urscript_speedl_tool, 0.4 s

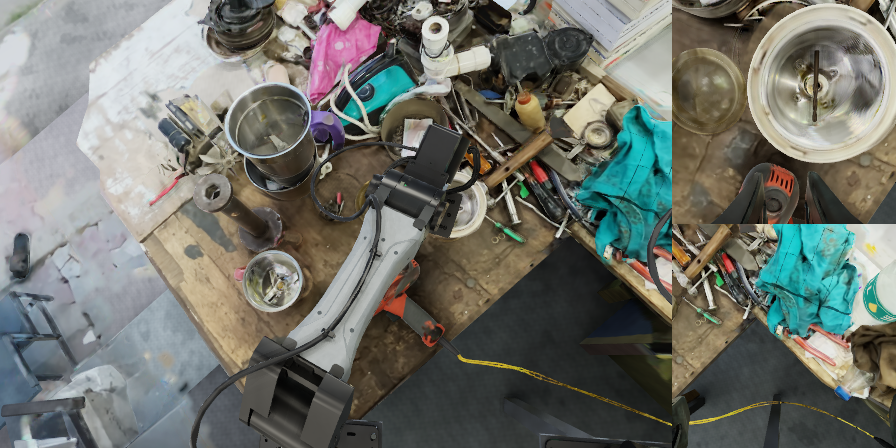R 353 543 96, 4 88 47, 100 -1 -8, 98. L 22 746 219, 10 96 26, 94 0 -35, 22. Camera 937, -16 95 25, 99 17 0

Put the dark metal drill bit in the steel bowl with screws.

speedl(in_tool([0.000, 0.000, 0.000, 0.00, 0.00, 0.00]), a=5) # right
rq_move(0) # right
speedl(in_tool([0.014, 0.034, 0.074, -0.01, -0.02, 0.04]), a=5) # left
rq_move(200) # left
